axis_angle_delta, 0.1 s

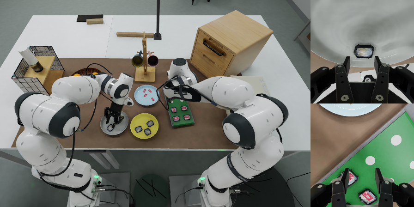R 483 -142 87, 0 2 -100, 85 -52 -1, 47. L 317 258 37, -54 37 -76, -55 -84 -2, 48. Camera -156 -12 1037, 53 -2 -85, -1 -100 2

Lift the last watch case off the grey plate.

right position: 2.7 3.7 -1.6; rotation: -0.11 0.03 -0.99 13.5; gripper: 4.6
left position: 0.0 -0.4 -0.1; rotation: -0.98 0.20 0.00 1.5; gripper: 4.8
